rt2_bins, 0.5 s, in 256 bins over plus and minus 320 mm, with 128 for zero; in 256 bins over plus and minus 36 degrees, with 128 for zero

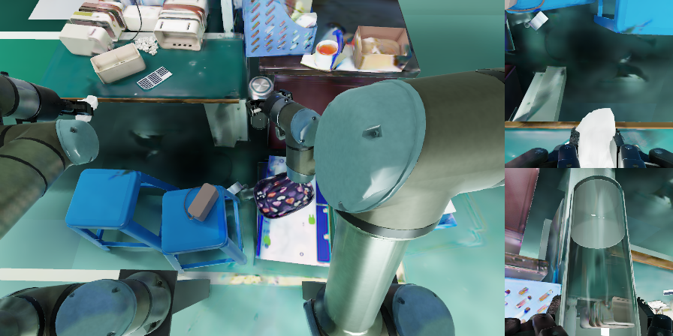R 605 -6 902, 76 36 -54, -43 90 0, 66. L 471 476 996, 50 0 -87, 0 100 0, 30. Camera 71 7 1531, 40 1 -91, 1 -100 -1

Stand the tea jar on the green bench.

0 142 171 153 127 128 145 178 128 128 128 128 128 128 255
